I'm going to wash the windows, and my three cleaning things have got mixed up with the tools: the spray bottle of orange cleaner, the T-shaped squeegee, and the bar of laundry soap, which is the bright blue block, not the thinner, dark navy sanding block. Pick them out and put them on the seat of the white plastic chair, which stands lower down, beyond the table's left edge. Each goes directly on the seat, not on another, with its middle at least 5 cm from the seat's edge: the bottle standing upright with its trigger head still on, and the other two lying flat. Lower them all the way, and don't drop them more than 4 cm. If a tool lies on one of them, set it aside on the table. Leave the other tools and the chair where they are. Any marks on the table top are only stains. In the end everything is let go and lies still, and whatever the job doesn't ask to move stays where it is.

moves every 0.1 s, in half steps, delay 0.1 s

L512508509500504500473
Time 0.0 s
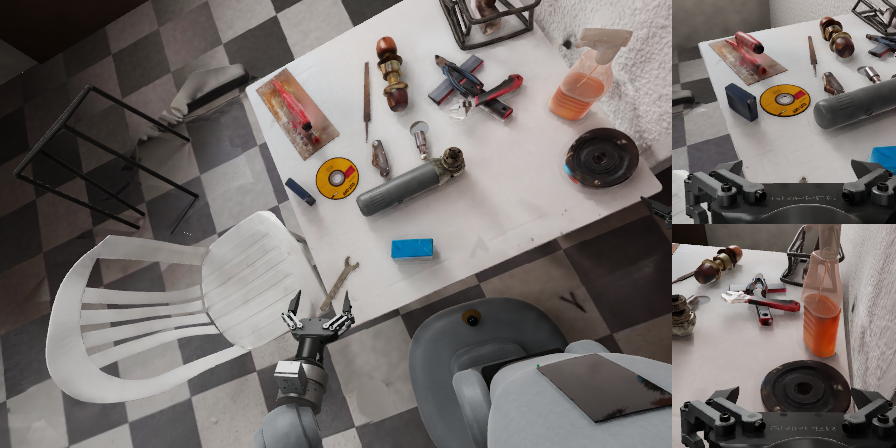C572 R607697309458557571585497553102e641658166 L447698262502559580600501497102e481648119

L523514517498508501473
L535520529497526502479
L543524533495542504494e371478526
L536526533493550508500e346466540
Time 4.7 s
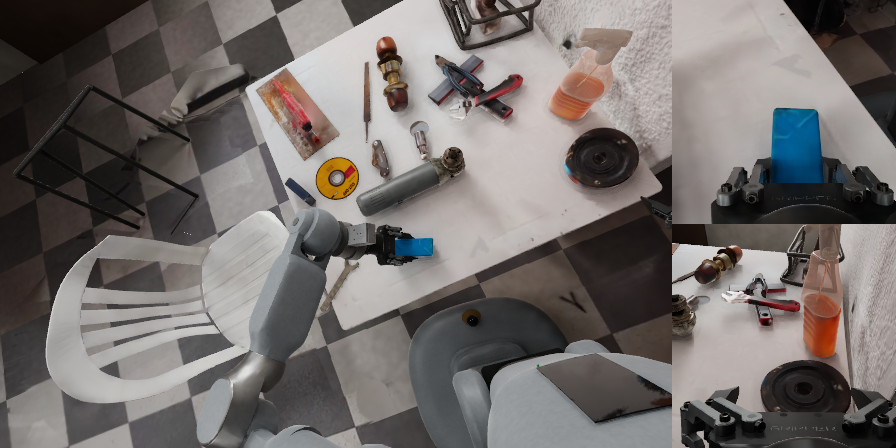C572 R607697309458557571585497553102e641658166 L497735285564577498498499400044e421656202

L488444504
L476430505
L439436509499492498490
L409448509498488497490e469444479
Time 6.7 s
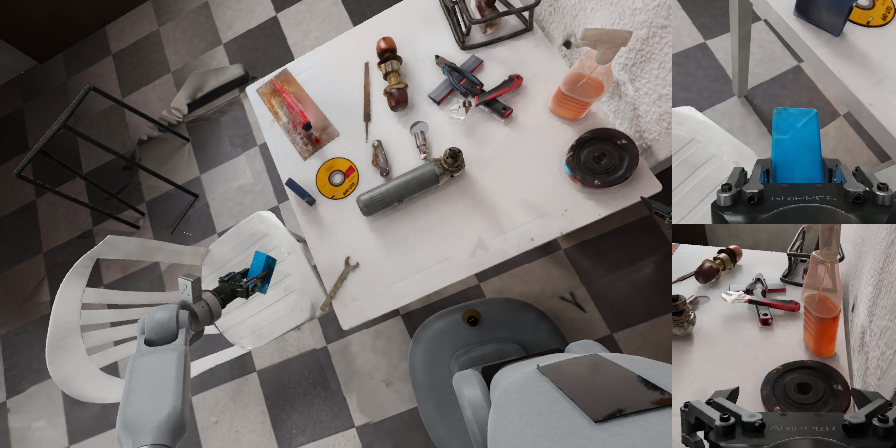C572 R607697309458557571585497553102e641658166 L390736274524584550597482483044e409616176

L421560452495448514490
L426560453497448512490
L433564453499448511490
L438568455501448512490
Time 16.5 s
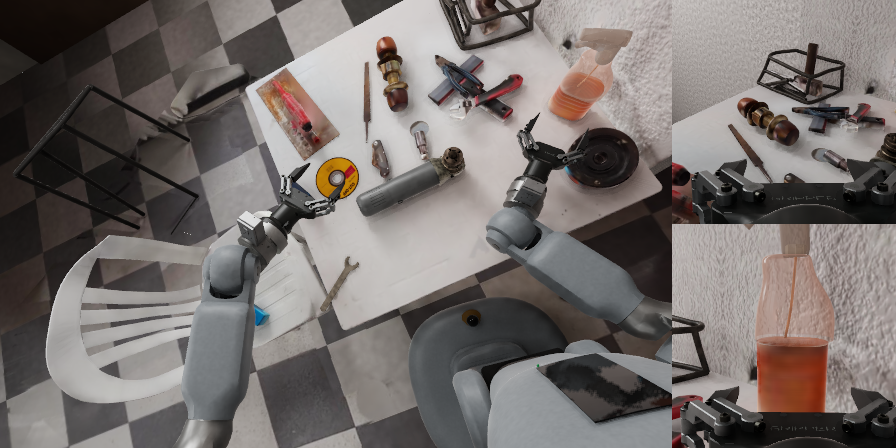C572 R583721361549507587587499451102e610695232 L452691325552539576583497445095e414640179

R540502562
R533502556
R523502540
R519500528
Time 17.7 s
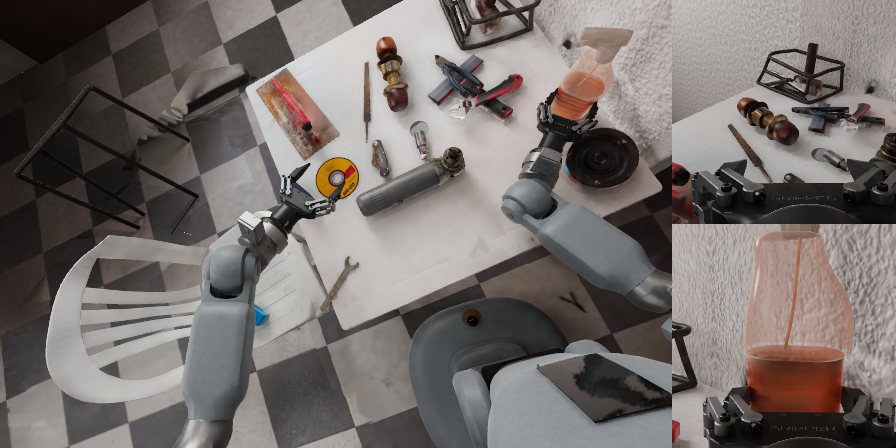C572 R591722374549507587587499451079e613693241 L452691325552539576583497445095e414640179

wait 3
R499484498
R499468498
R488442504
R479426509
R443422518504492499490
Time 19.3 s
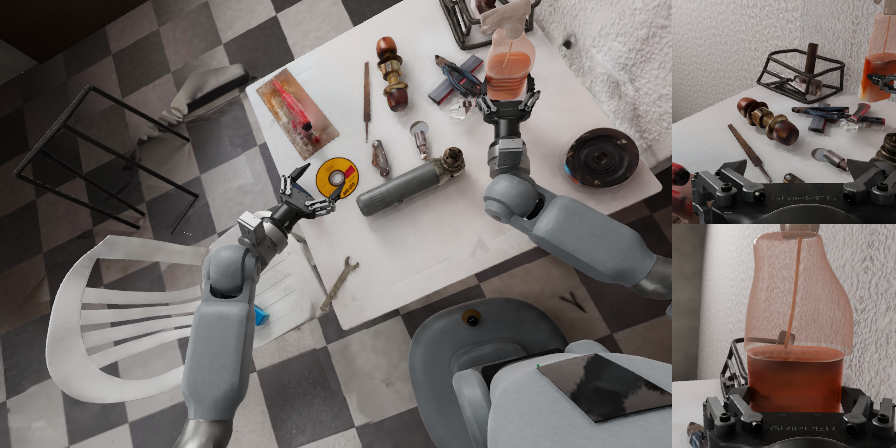C572 R545700379506507600599488495079e615691250 L452691325552539576583497445095e414640179

R365474485501452489490
R368482475500452490490
R371484470501454492490
R372488462501454492490
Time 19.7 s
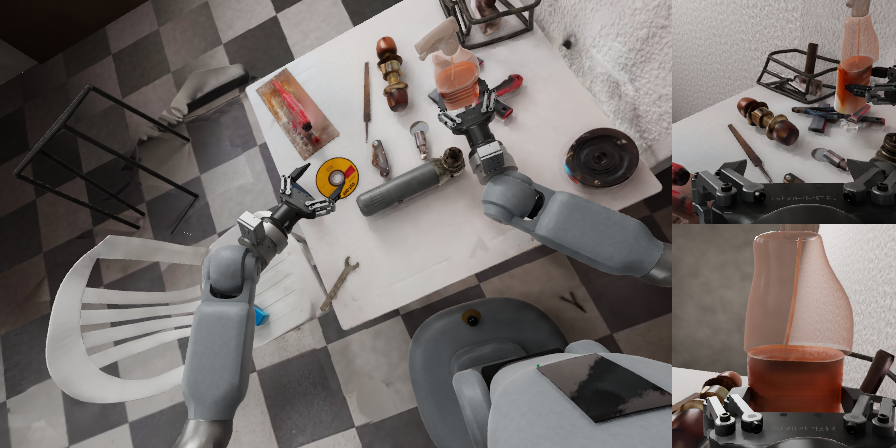C572 R517699375472510596593480529079e618687257 L452691325552539576583497445095e414640179

R373494456501452489490
R380502449501452489490
R383504446500454490490e488488530
R387506438501456492490e479490526
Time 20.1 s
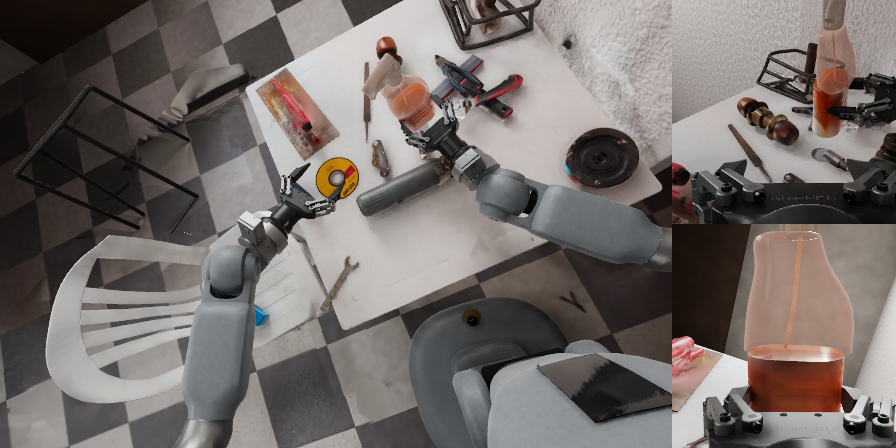C572 R489702362439516578573473563079e618684265 L452691325552539576583497445095e414640179

R389506434501458492490
R396506434501466494490
R405504439502474496490
R419500446502484499490
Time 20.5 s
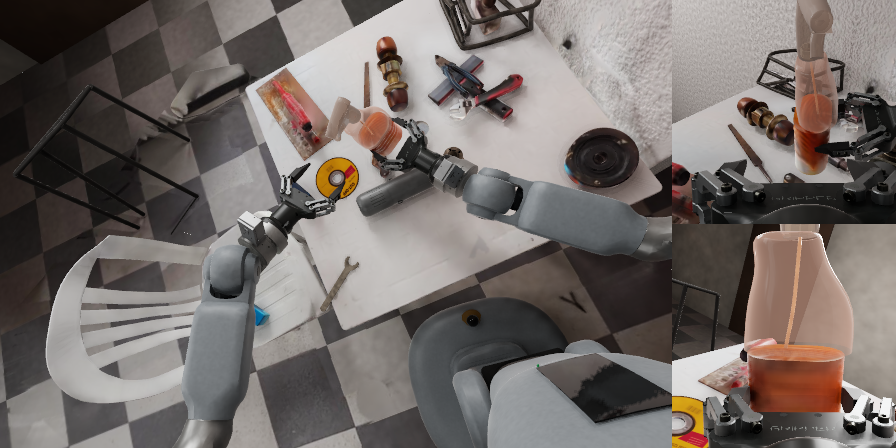C572 R470707349423521561554470579079e612682269 L452691325552539576583497445095e414640179

R430496455501490502490
R445490471
R457488483
R476484495
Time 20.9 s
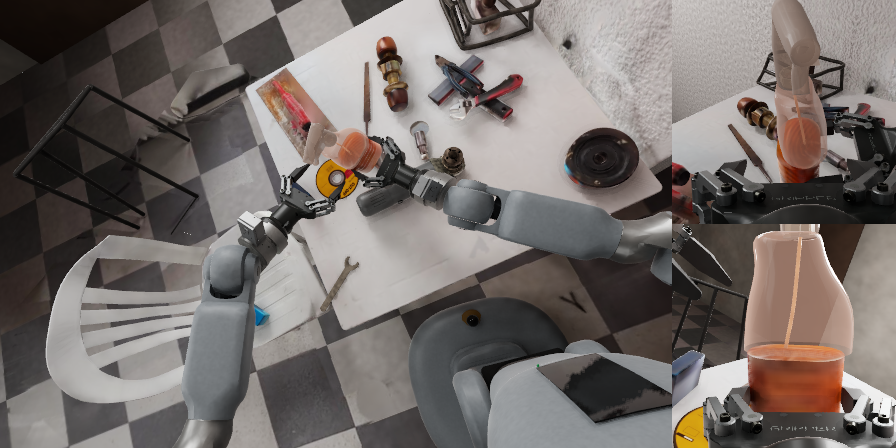C572 R459708342421521557550470581079e606683270 L452691325552539576583497445095e414640179

R489484499
R495486504
R495484504
R494484502
R494484502
R494484502
R494484502
R494482502
R494482502
R496486501
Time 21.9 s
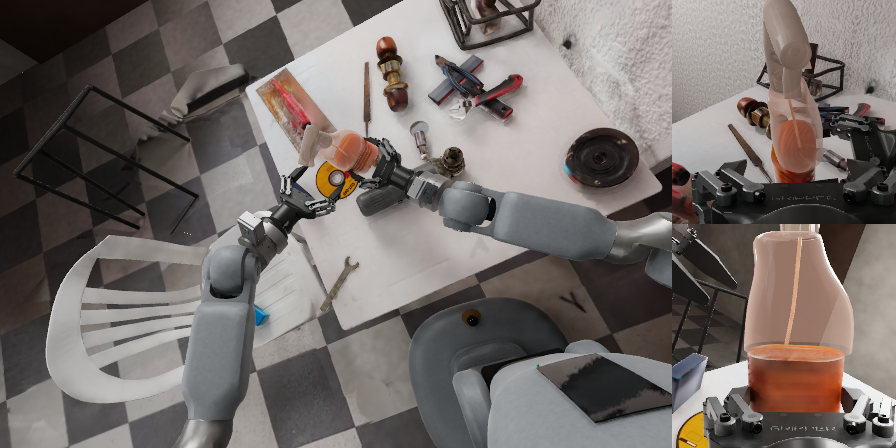C572 R459708342421521557550470581079e604683270 L452691325552539576583497445095e414640179

R496486501
R494486499
R494486499
R494486499
R494486499
R494486499
R496488501
R498492501
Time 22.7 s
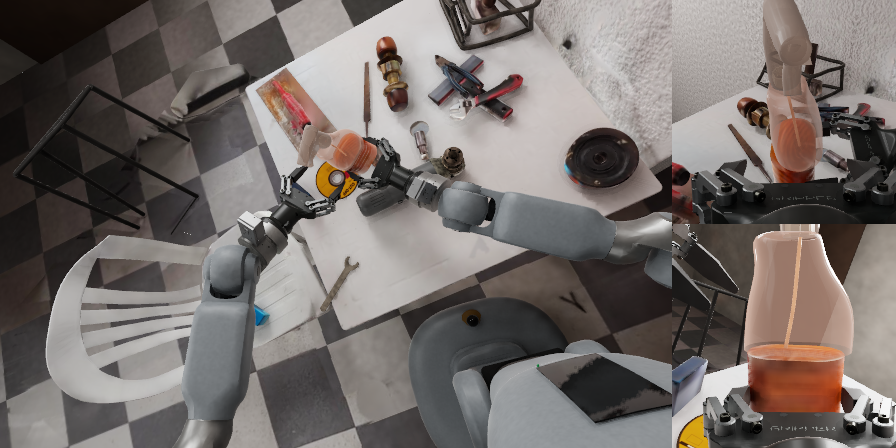C572 R458707341421521557550470581079e604683270 L452691325552539576583497445095e414640179

R500496503
hold
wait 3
L508506514
L518514529
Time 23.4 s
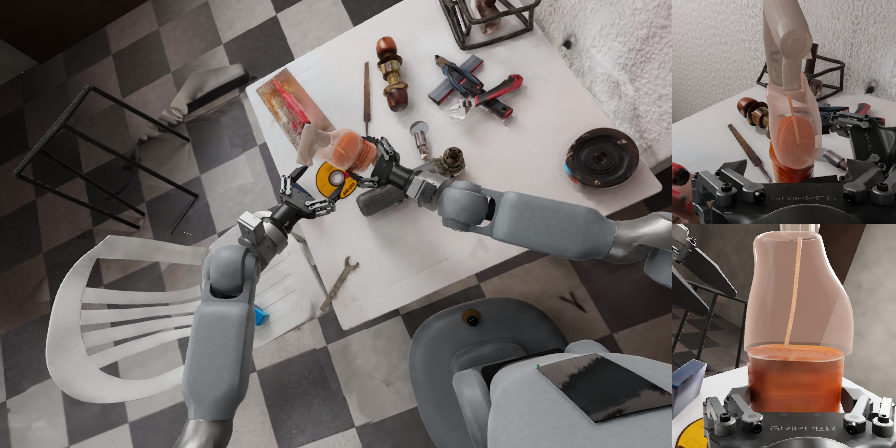C572 R458706342420520557551470581079e604683270 L453692326552540576583498444095e415642181

L526520543
L527524552
L527522548
L522518541
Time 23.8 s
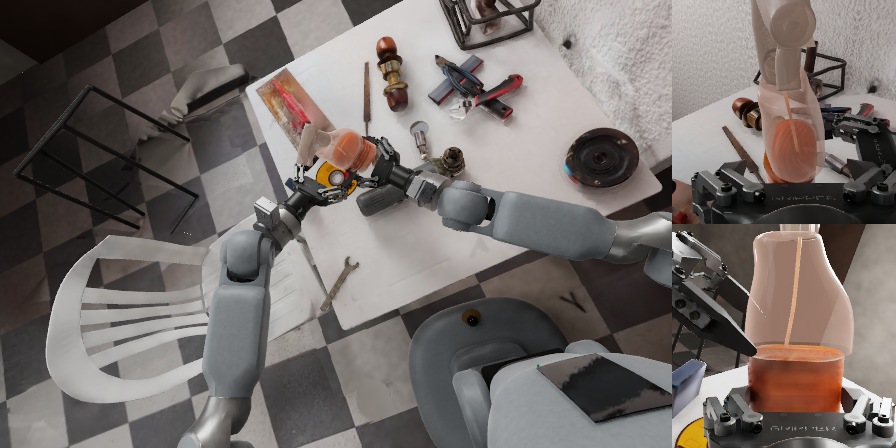C572 R458706342420520557551470581079e604683270 L460696335552539576583497444095e418651187

L512512531
L507510522
L500506513500500500460
L498502504500500500460
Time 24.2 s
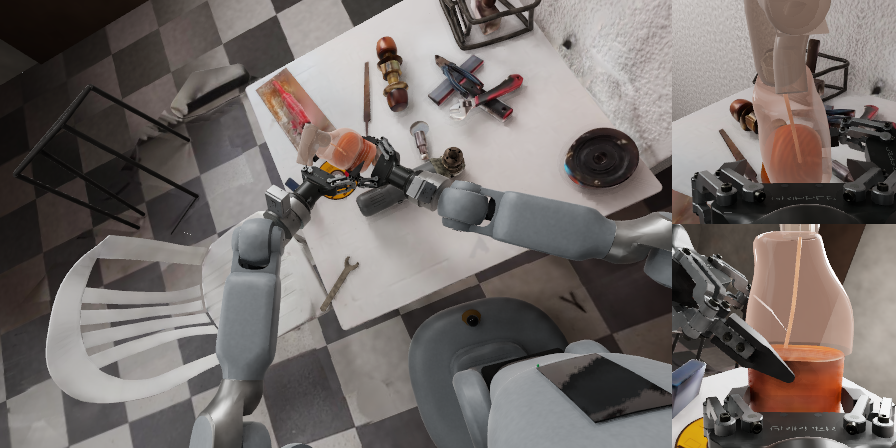C572 R458706342420520557551470581079e604683270 L462698340552539576583497444086e420655192

L496500501500500500460
L496500501500500500460
L497500500500500500460
L498498501500500500460
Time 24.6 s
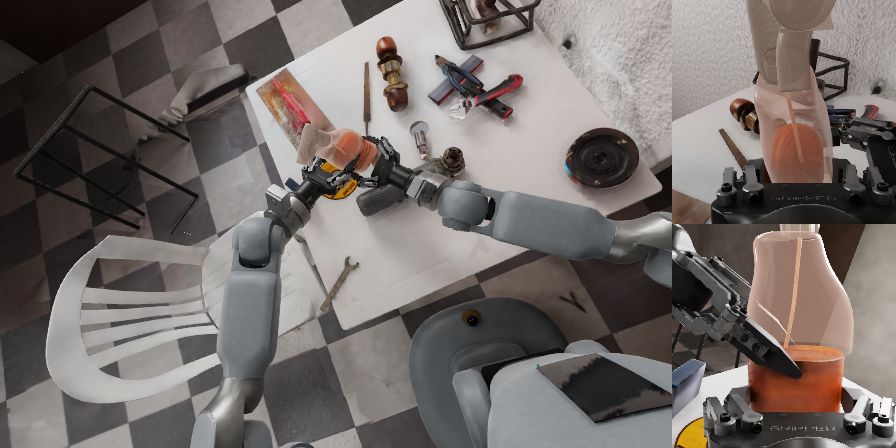C572 R458706342421520557551470581079e604683270 L462698340552539576583497444058e421655192

L498498501500500500460
L498500501500500500460
hold
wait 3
R499500498500500500524
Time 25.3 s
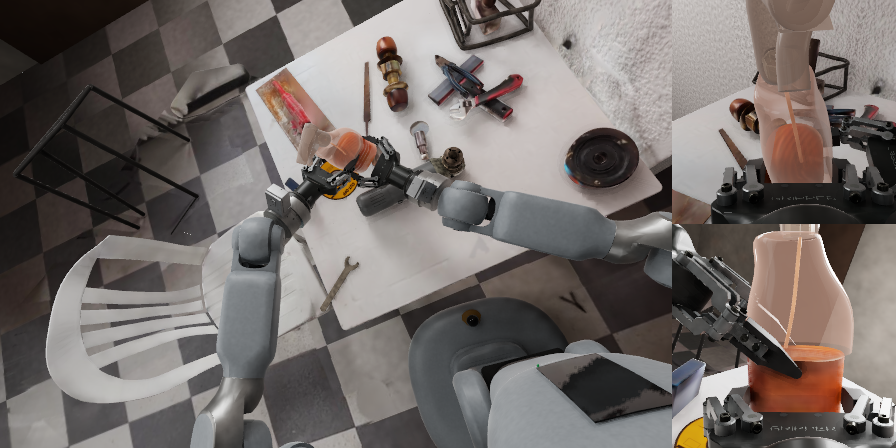C572 R458706342421520557551470581079e604683270 L462698340552539576583497444057e421655192

R499500498500500500524
R500500500500500500520
R506510501499500498507 L500490503
R507514502 L500490503
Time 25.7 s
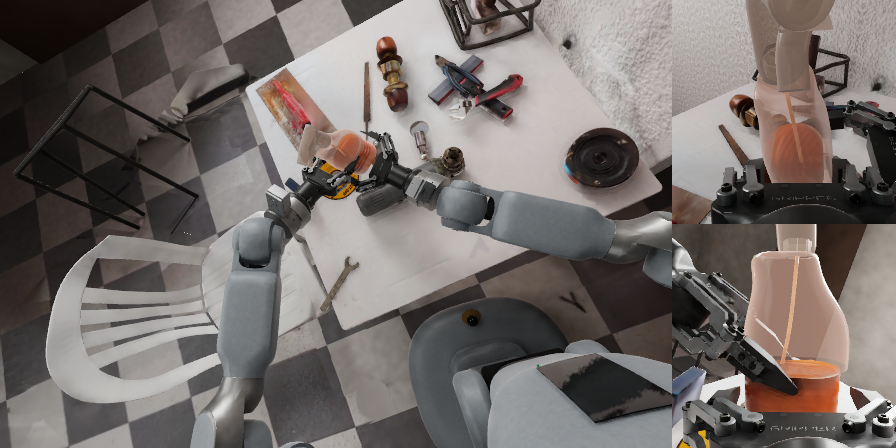C572 R457704342420518557551470581101e604683270 L462700339552540575583497444057e421655192

R507514502 L501490502
R507514502 L501490502
R520512493 L501490502
R532508483 L501492502
R550502467 L486494495
R560494457 L473498488
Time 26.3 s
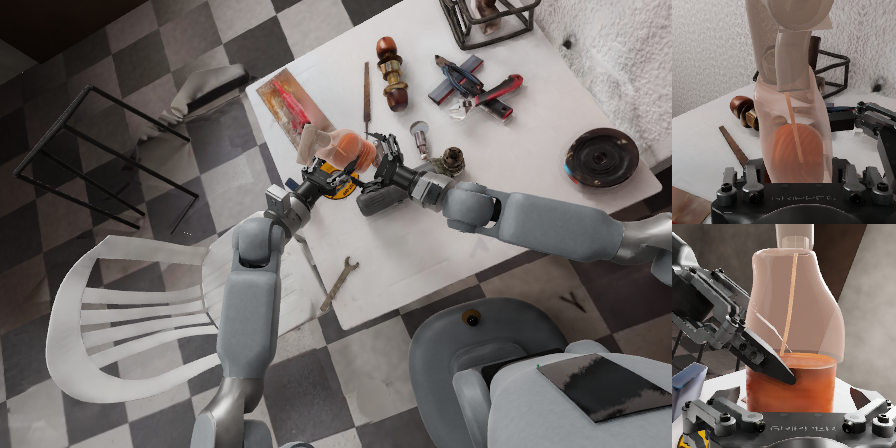C572 R461704340420519557550470581101e609683269 L462699339552540575583497444057e420655192

R573492447 L450488481500496500490
R579486439 L439474473
R575488443 L424454467500492503490
R565490450 L415446462498488501490
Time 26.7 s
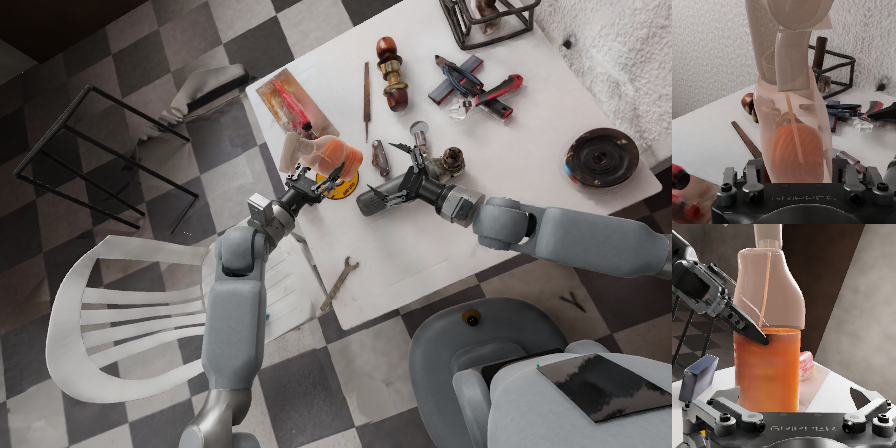C572 R475701330420519557551470581101e623683264 L451696335550540576584496446057e418649187

R546494465 L405444455497482502490
R533500474 L398448450495478504490e478412436
R519504488 L393460446494474505490e482394441
R511508494 L397472448492472503490
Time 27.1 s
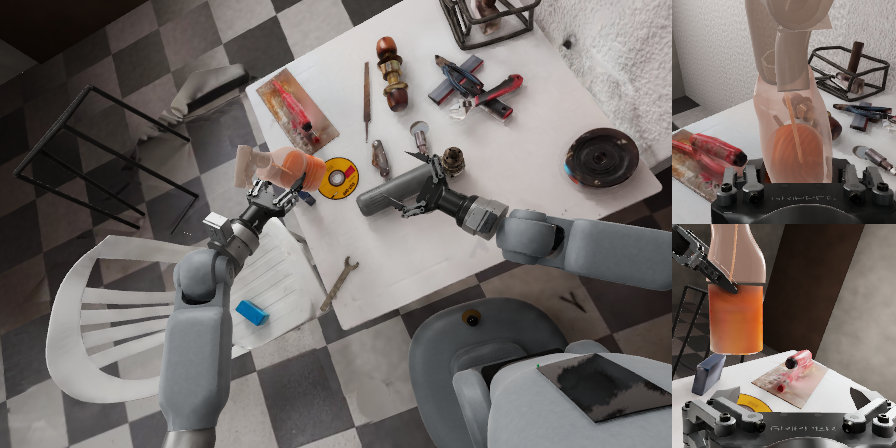C572 R483699323420519557550470581101e632682260 L428685324536544583593496462057e413632174

R504508499 L437488467495482504490
R504508499 L437502467495482504490
R504508499 L409512454492474503490
R504508499 L380532446492466503490
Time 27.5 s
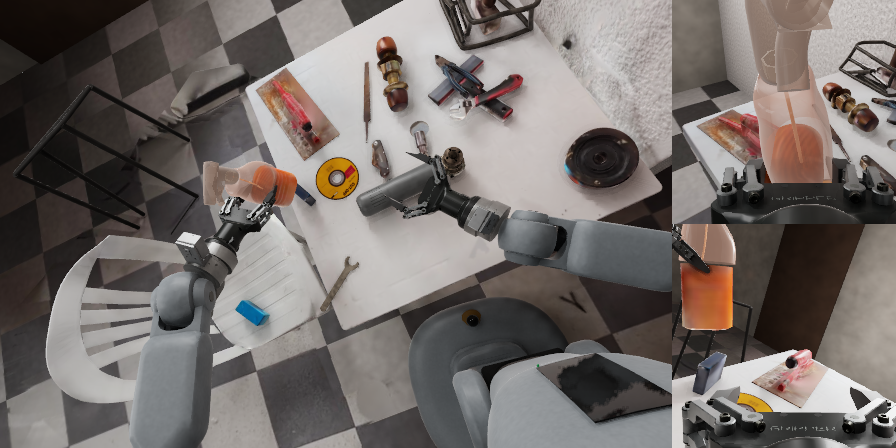C572 R483699323420519557550470581101e632682260 L411686315521549585598497478057e413624166

R504508499 L385540449494466502490
R504510499 L394564450492468503490
R503506500 L399572454491468505490
R503504500 L409586457491468505490
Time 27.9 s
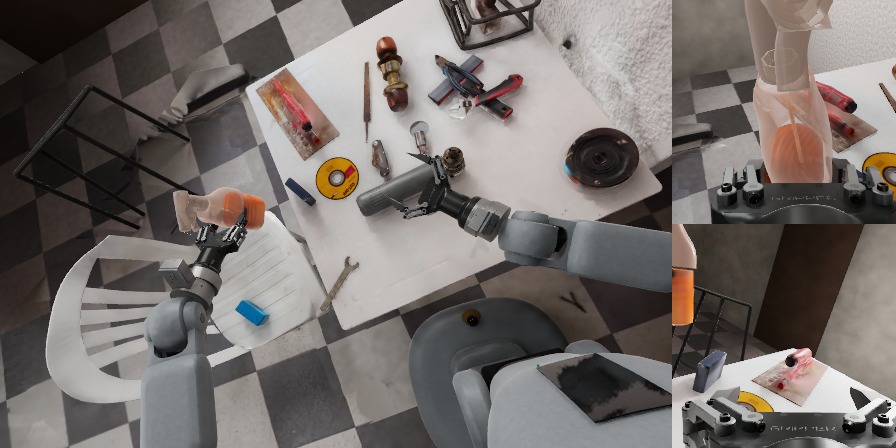C572 R483699323420519557550470581101e633682260 L389697306499554584600498502057e418632159

R503504500 L416592459491468502490
R502504499 L421598462491468502490
L423600466492466503490
L430604468492468503490e521566517
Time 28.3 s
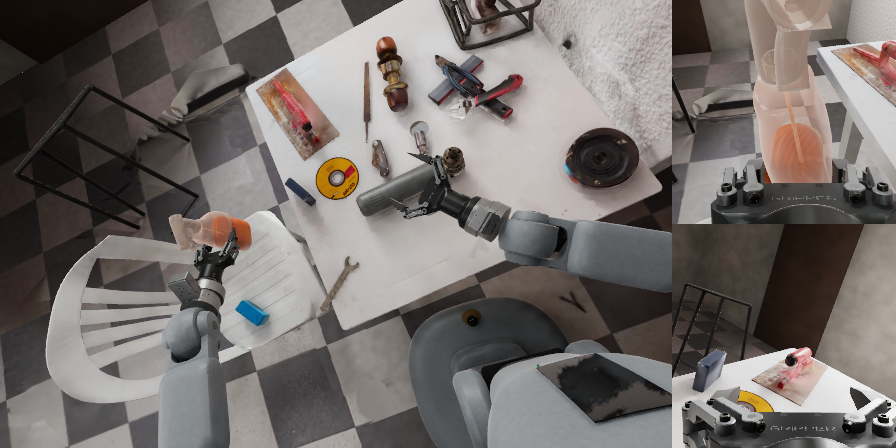C572 R484699323420519557550470581101e633682259 L373717297479559578597501525057e421639160

L436608469492468503490e527578522
L435612472492466503490
L439614473491468505490
L443616475491470505490
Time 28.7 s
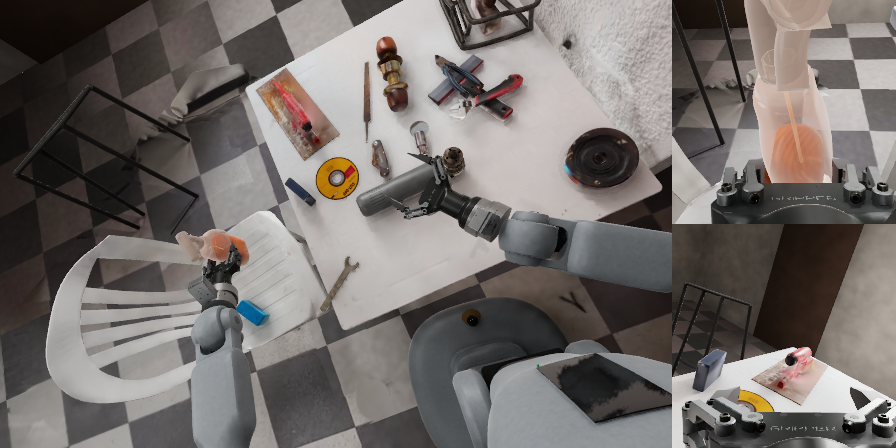C572 R484699323420519557550470581101e633682259 L362737292463562569590505544057e426652164

L445616474492470503490
L448620475494474502490
L451622475494478502490
L457612477495484504490e537556578
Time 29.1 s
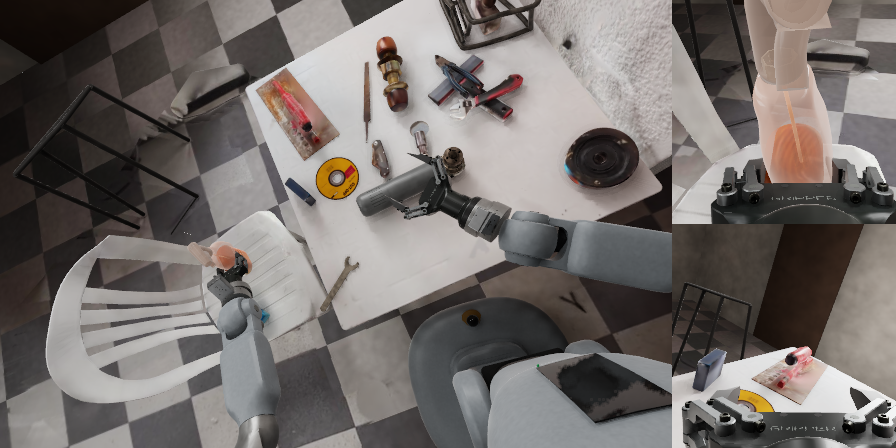C572 R484699323420519557551470581101e633682259 L353761288450564558580508560057e433667176

L465604477495490504490e532544581
L474588479496494501490
L479574483
L486548488
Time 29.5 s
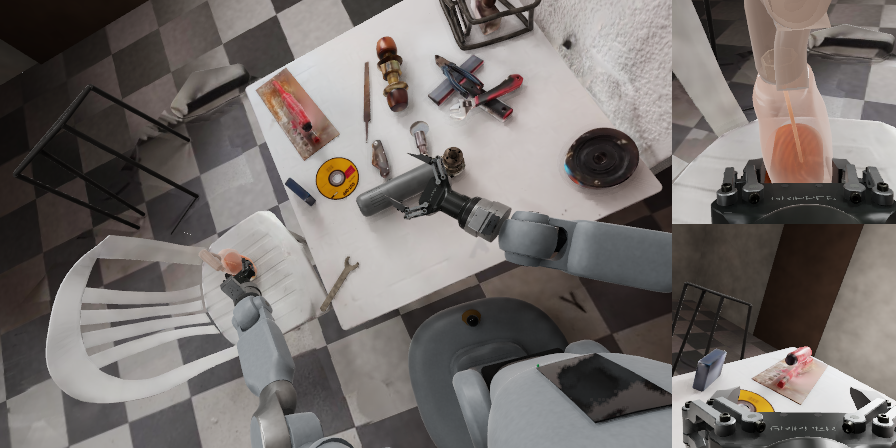C572 R484700323420519557550470581101e633682259 L348780286446564554576510564057e438675191

L491532489
L491516492
L496512495
L502510493
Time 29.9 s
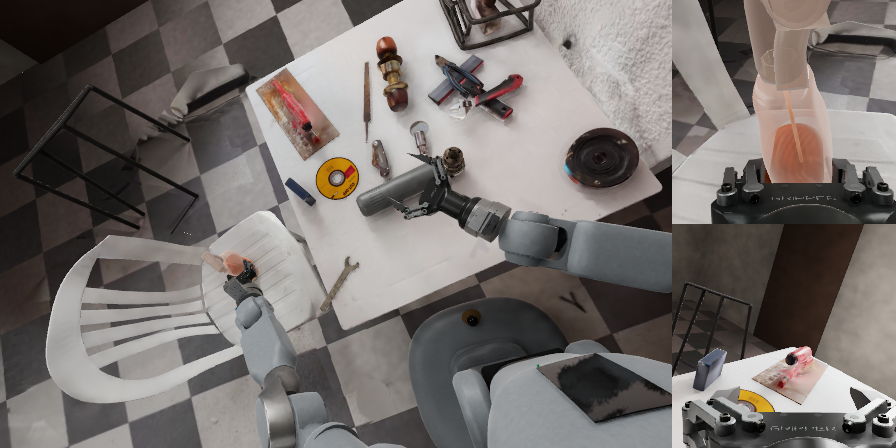C572 R484700323420519557550470581101e633682259 L346785286445564554575510565057e440676199

L504510492
L505510491
L505510491
L505510491
L505510491
L505510491
L504510492
L504508492
L504508492
L504508492
R512504516500500500460 L502508493499500498540
R523508530498502501460 L502510493499500498540
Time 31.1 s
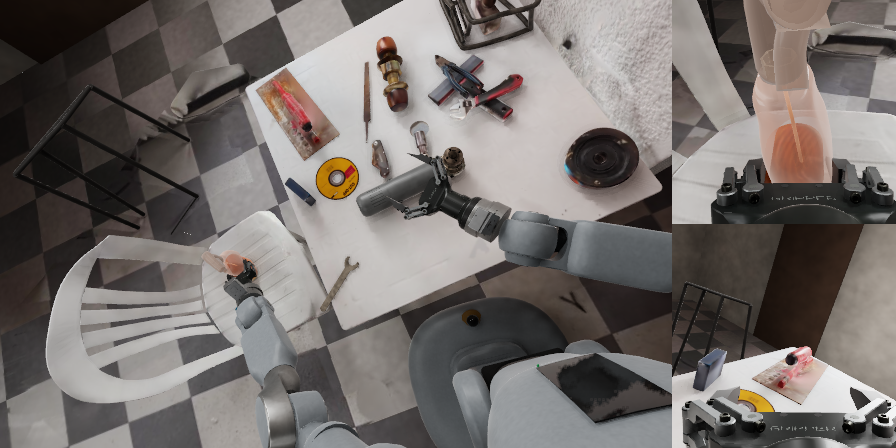C572 R484700323420519557550470581092e634681259 L346785286445564554576511564060e440676199

R537512555493502508462 L501510492499498498540
R543512566487502513482 L498502501500498500523
R553520585475506519493 L496498505501500502509
R553518593464508528500e505504486 L496498505
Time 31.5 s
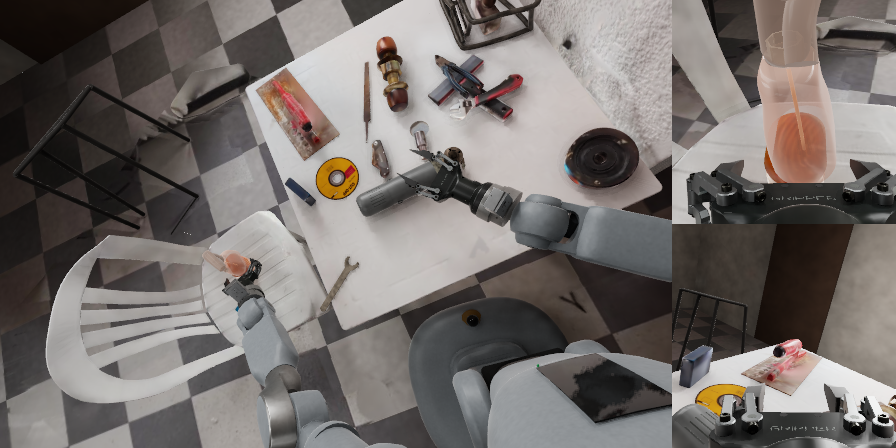C572 R491703334419518555553485583055e637680259 L347787285445565553575511565101e440676198

R557518597456510528500e499508486 L508486494
R555518591451512525500 L519474485
R553510585452516519500 L531456478
R552504581451518515500 L540440480
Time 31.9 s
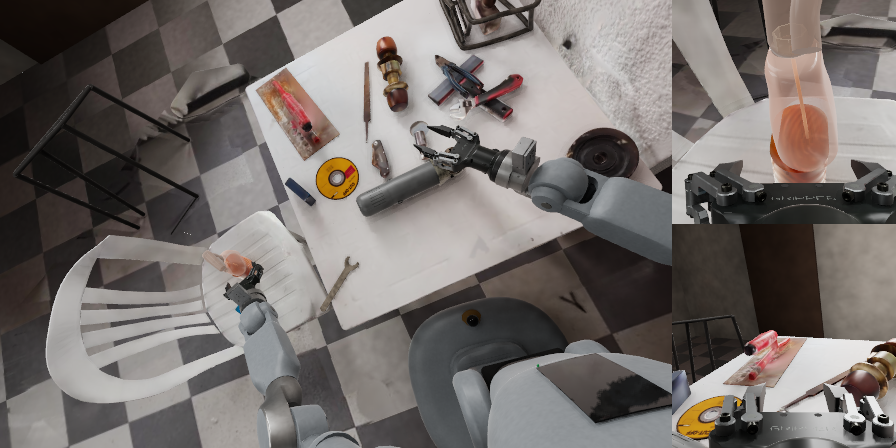C572 R501707349419523555559519579055e637680258 L349786280445565552575512565101e440676190

R550494572452522509500 L557424476503506500500
R552488568452524507500 L571412471504510502500
R550482555455528504500 L584400481504528505465
R550478552457532500500 L595396493503542508465
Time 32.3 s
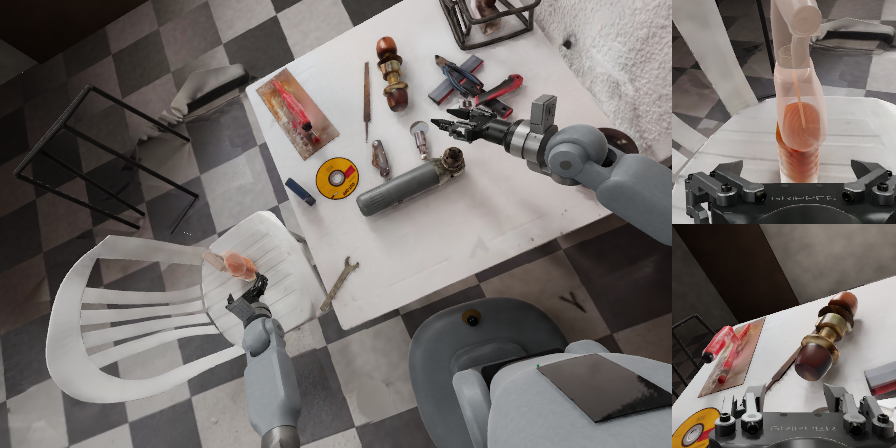C572 R512709362427540556568547555055e634681259 L361773271447565554578512562097e438669167

R544474542459534499500 L590400509503550510473e471412419
R546470540462536496500 L591410523503556510491e469416446
R544470534463540498500e460496536 L584416534503556510500
R542468531465542497500e465486550 L579418540501556512500
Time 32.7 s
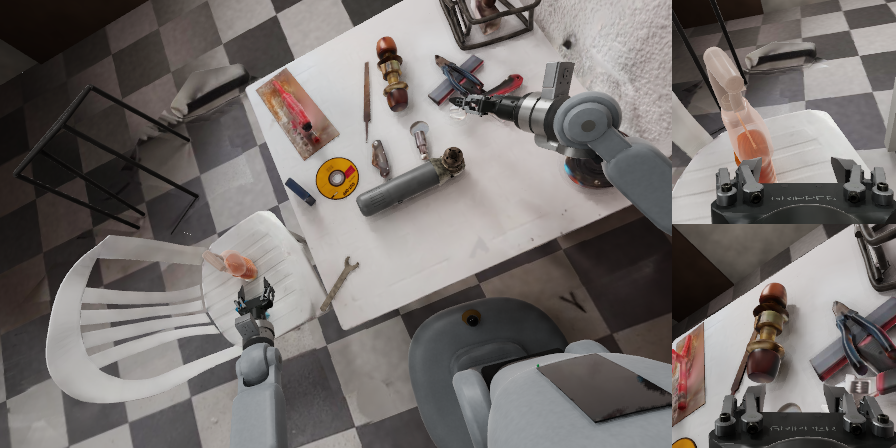C572 R523708369444560557580557519055e625683261 L378755271465562570593518531067e432651152

R545472529467540493500 L581424549501558512500
R539472525466542496500 L577426552501558512500
R541476524468546497500e457476556 L576428553500556510500
R538480524470546498500e470464563 L575430556500556510500
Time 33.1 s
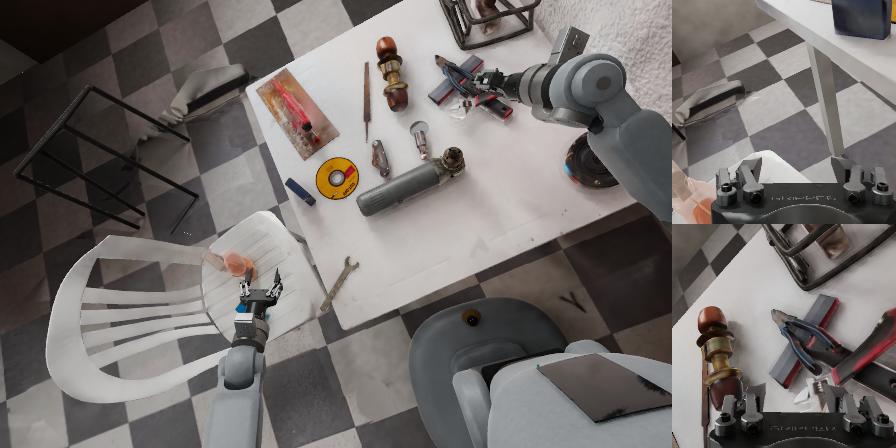C572 R534705374465577553583552478055e616681271 L394741279492560579596525491067e423636153

R543486523471544495500 L573430560501556512500e466460538
R539492521469546496500 L572432558501556512500e470466543
R536498520472548499500e558386605 L572428561503556510500
R555504529474548492500 L569428560503556510500
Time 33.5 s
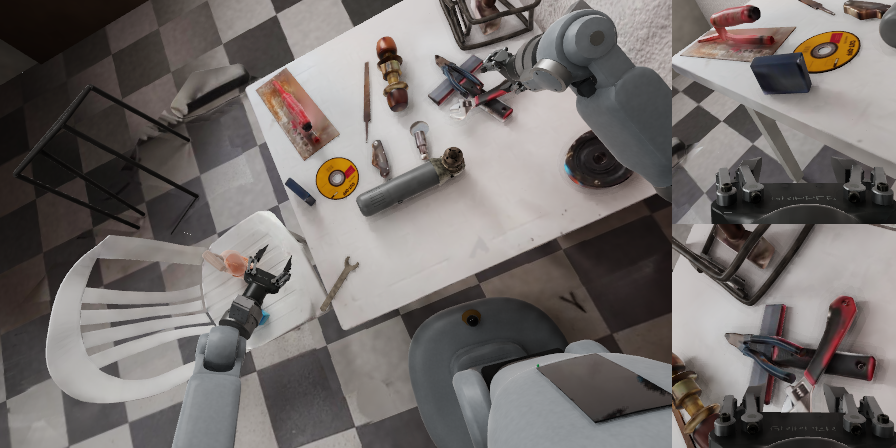C572 R541704376482589542569541441055e613671284 L410728290520561577583531454067e416627161

R560524529474550489500 L569432553501554512500
R549538525474550492500e498416557 L567430552503554513500
R540556520481538495500 L570426552503548510500
R531560521489528496500 L570422552503540508500
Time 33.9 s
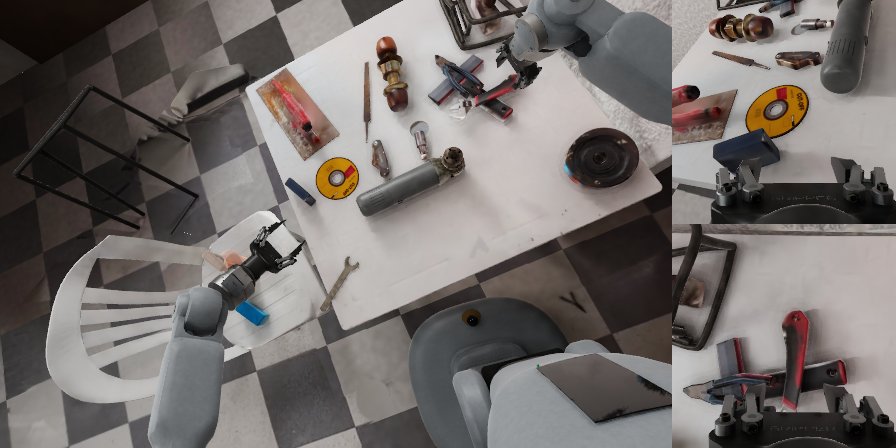C572 R550710381498596527546525415055e619652298 L426715299543564564556536426067e412626171

R510554510494514499500 L563432543502526506500
R500542507e496490505 L557440535502516503500
R498522504e507480510 L546456520501508502500
R506502508 L535464516
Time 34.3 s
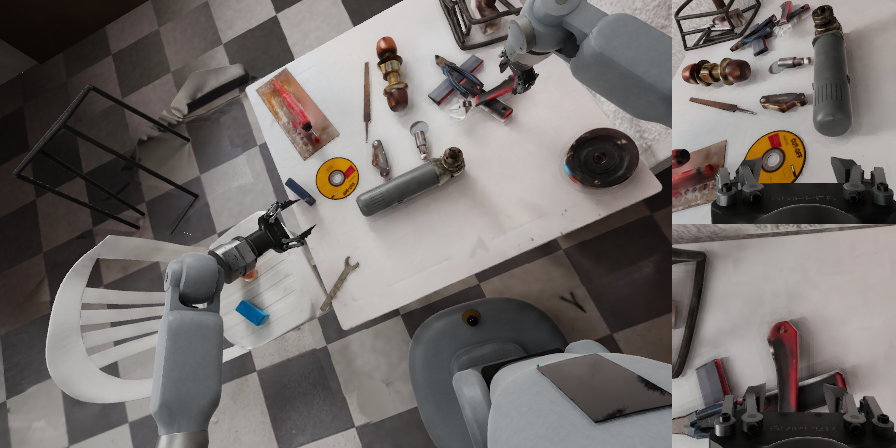C572 R553721382501597523539521410055e617650300 L438703307551565556541538417067e412632176

R502494509 L517480509
R498496504 L506486508
R498496504 L500494503
R497496502 L500496503
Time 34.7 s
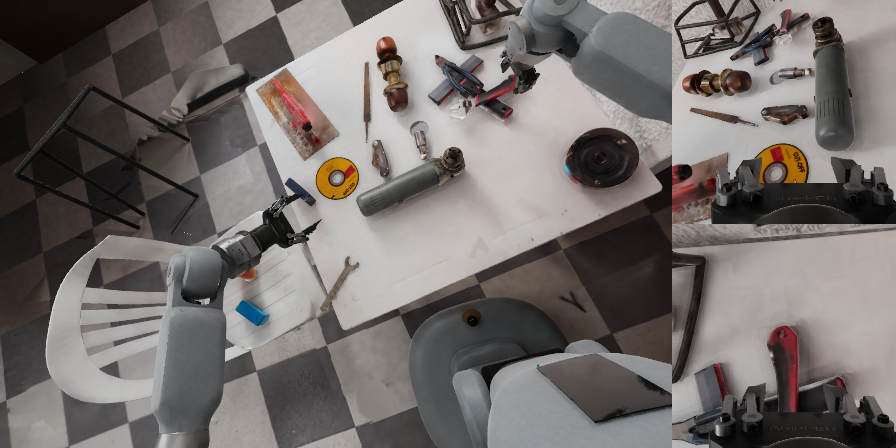C572 R554720383502597524539521410055e618649300 L441701308551565556541538417067e412632177

R497496502 L500496503
R497496502 L500496503
R497496502 L500496503
R497496502 L500496503
R498496504 L498496501
L498496501
hold
L500496503
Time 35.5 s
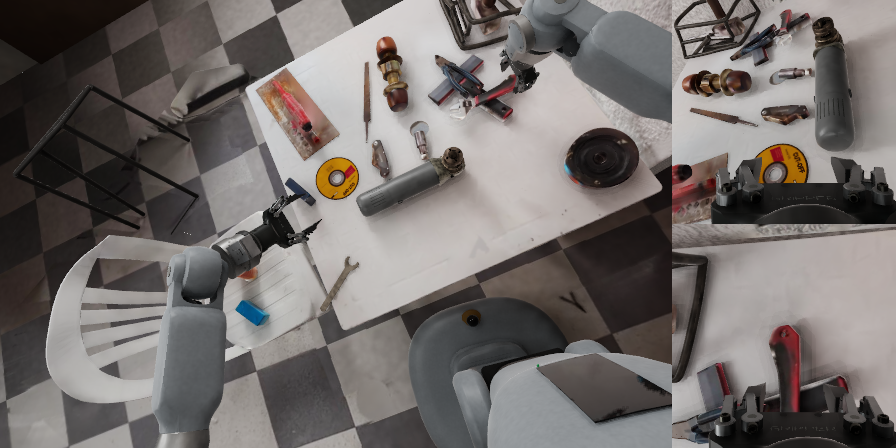C572 R553720383501597524539521410055e618649300 L441700308551565556541539417067e412632177

L500496503
L500496503
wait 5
R498516504
R497532510
R499552508
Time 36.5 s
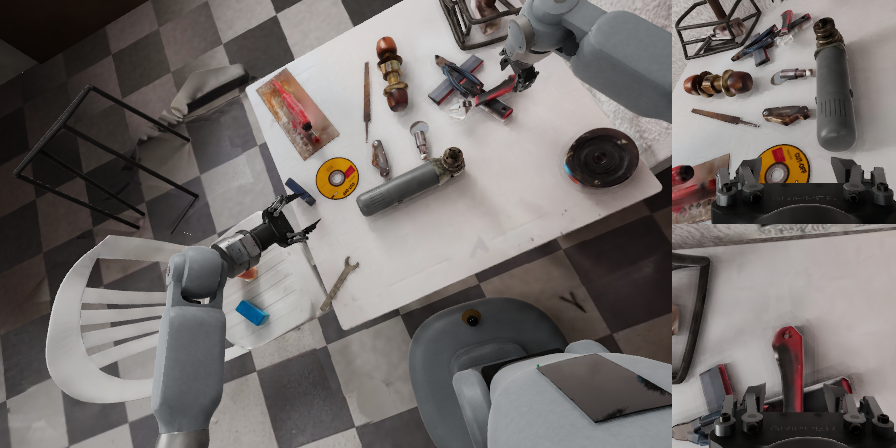C572 R553722385501597525539522410055e616649300 L441700308551565556541539417067e412632177

R502562509497498500500
R502558506e486502501
R502550506e487500503
R505534506
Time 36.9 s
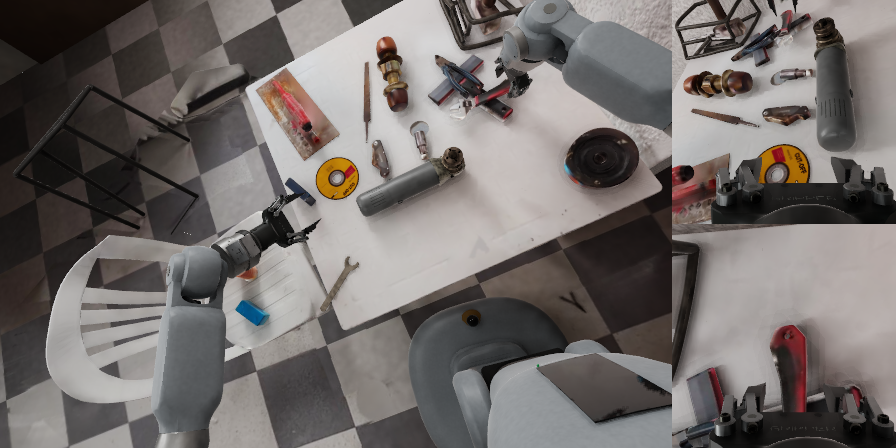C572 R553733387501597524539522411055e613651300 L441700308551565556541539417067e412632177

R501524504
R500516500500500500460
R499510496499500498460
R501506494499500498460
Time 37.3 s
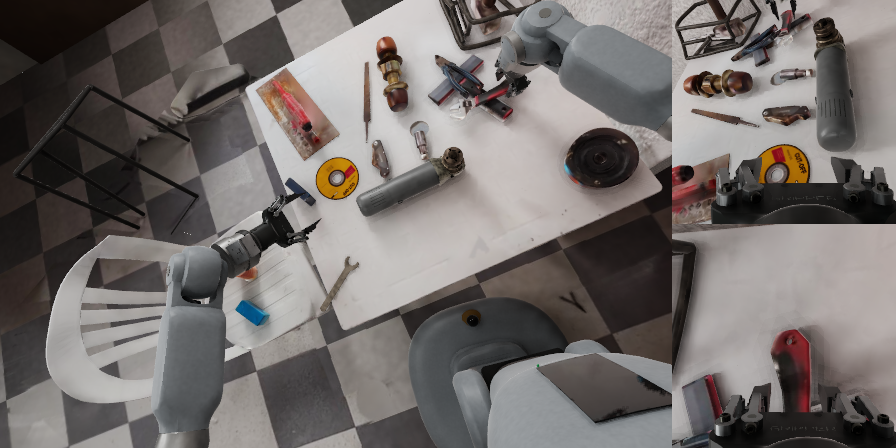C572 R553735388501597524539522411032e612651300 L441700308551565556541539417067e412632177

R499504496500500500469
R499504496500500500469
R499504496500500500469
R499504496
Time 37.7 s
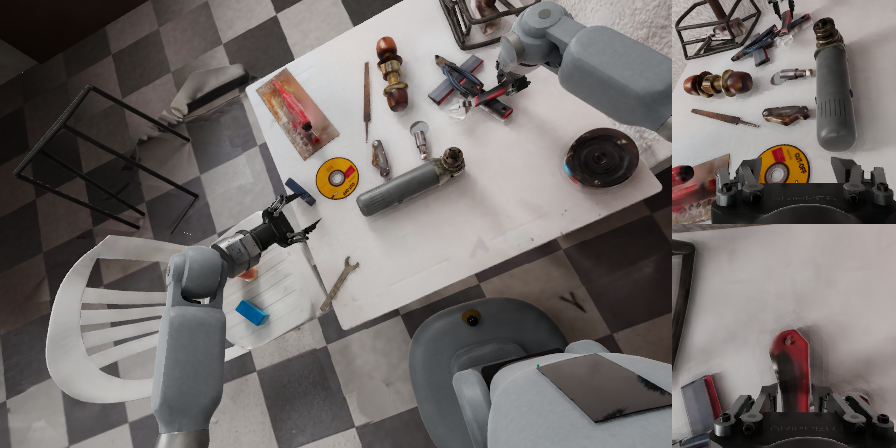C572 R553735388501597524539522411032e612651300 L441700308551565556541539417067e412632177

R499504496
R499504496
R499504496
R500504497
R500504497
R500504497
R500504497
R500504497
R500488497
R500472497
R499446511503498500490
R496424531508496501490
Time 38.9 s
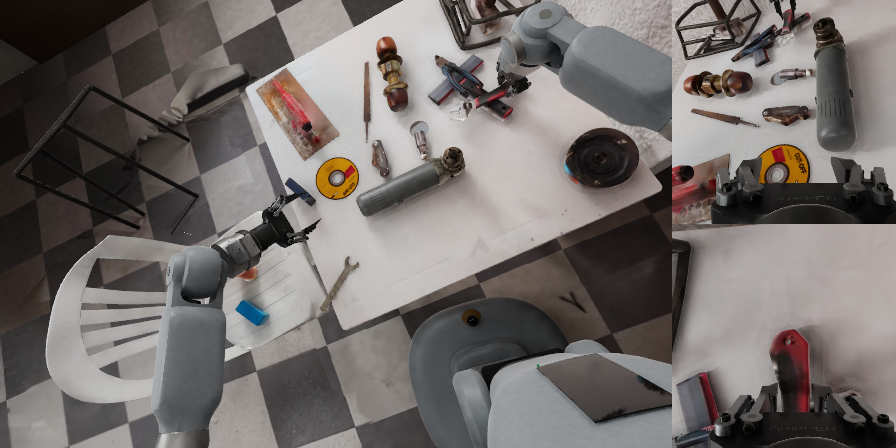C572 R553732387501597523540521411032e616651299 L441700308551565556541539417067e412632177

R508432527528484504490
R521452514542474506490
R539490452541468501490
R537506406538462496490
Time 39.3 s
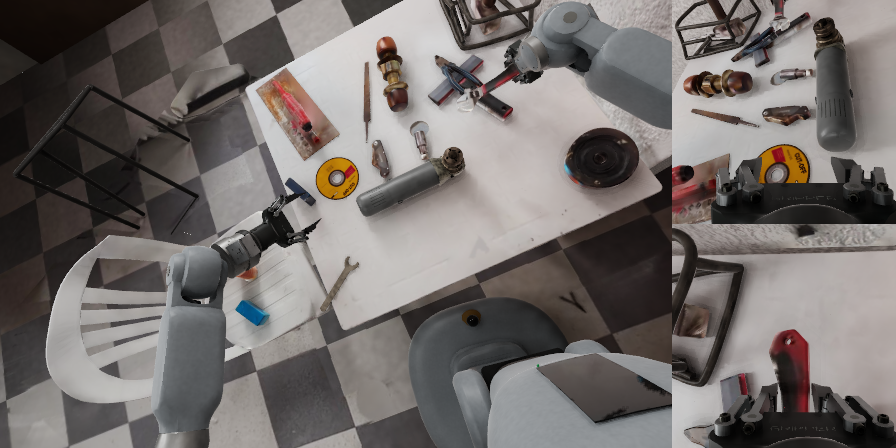C572 R558723389494589546551542425032e630650295 L441700308551565556541539417067e412632177

R533518376509458488490
R532522374483460481490
R528514405471468482490
R528520418465474484490
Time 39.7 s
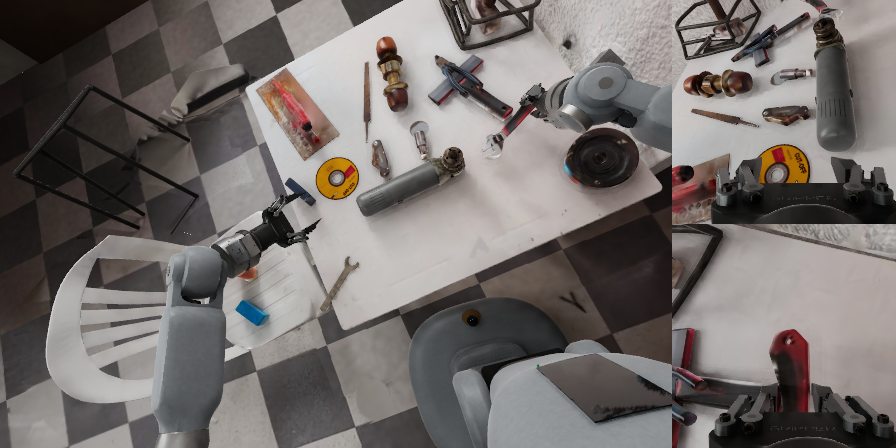C572 R564730363492593537574530440032e647651285 L441700308551565556541539417067e412632177

R520526454478486491490e502500499
R517538479492494496490e501512492
R508538491
R502526499
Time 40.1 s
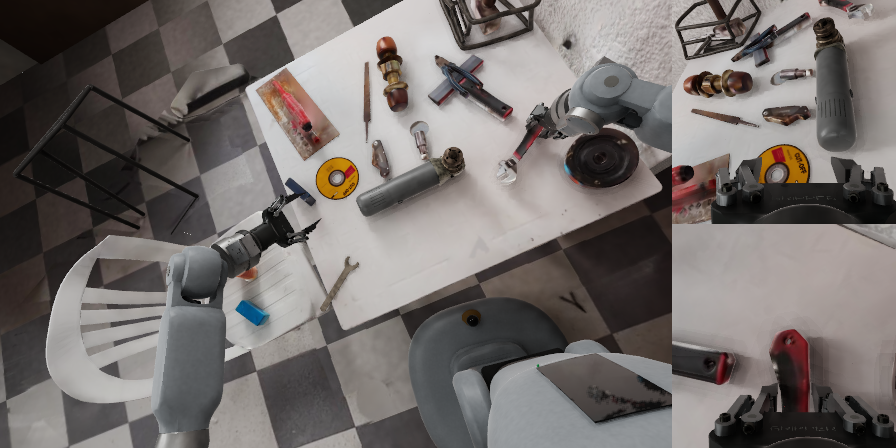C572 R568737355494596526579520443032e648650285 L441700308551565556541539417067e412632177

R499512506
R499506506
R500504503
hold
